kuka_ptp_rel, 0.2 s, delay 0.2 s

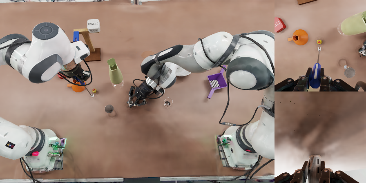R joints 36 39 21 -118 82 141 32, 204 51 25, -48 66 -57, -81 -58 1, 26. L joints -27 -34 -18 -152 -10 119 -28, 252 272 280, 0 2 -100, -16 -99 -2, 18. Camera -82 9 1055, 33 0 -94, -1 -100 -1

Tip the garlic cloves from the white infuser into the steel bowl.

R: PTP_REL {A1 0.44, A2 -0.06, A3 -0.46, A4 0.06, A5 0.18, A6 -0.24, A7 -0.01}
R: GRIP(0.3)
L: PTP_REL {A1 0.04, A2 0.14, A3 0.01, A4 0.00, A5 0.02, A6 0.10, A7 0.04}
L: GRIP(0.3)
